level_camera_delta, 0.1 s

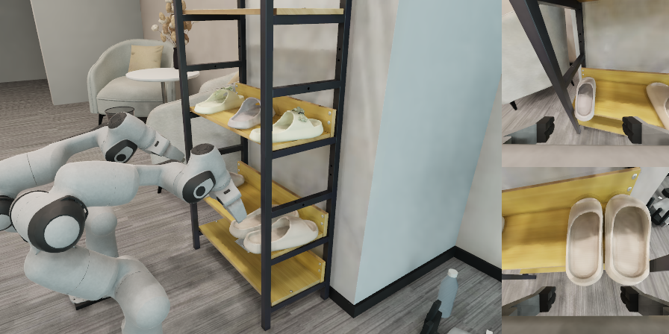R -65 633 1083, 27 92 28, 52 10 -85, 78. L -295 515 1312, 52 66 54, 71 3 -71, 78. Camera 1048, 0 39 92, 100 0 0

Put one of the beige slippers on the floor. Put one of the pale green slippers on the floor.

R509487539508504495501 L518443480519484503500
